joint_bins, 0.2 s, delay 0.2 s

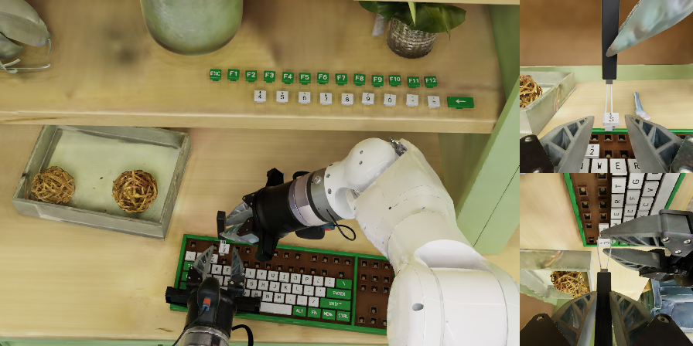R joints -159 86 96 -58 -52 18 -56, 566 20 146, 10 72 -68, -99 13 0, 15. L joints 71 -63 -28 -98 -38 1 49, 555 25 65, 98 -12 -18, -12 -99 0, 31. Camera 9 -17 1196, 53 -1 -85, 0 -100 2

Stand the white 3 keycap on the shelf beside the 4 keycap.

128 128 128 128 128 128 128 0 128 128 128 128 128 128 128 0
